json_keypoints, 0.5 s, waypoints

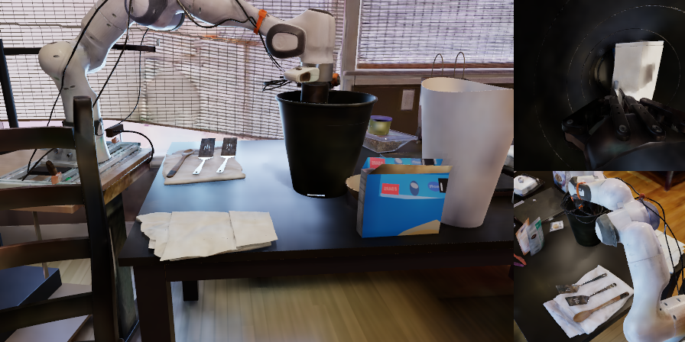R 751 -101 148, -3 5 -100, 99 -14 -3, 9. Camera 743 -1223 430, -13 94 -32, 99 13 0
{"arm": {"points": [754.4, -106.8, 267.3, 737.0, -98.5, 148.0, 765.4, -102.5, 147.1]}}

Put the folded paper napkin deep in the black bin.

{"arm": {"points": [753.3, -108.5, 261.7, 724.3, -94.0, 143.5, 773.6, -100.3, 141.1]}}
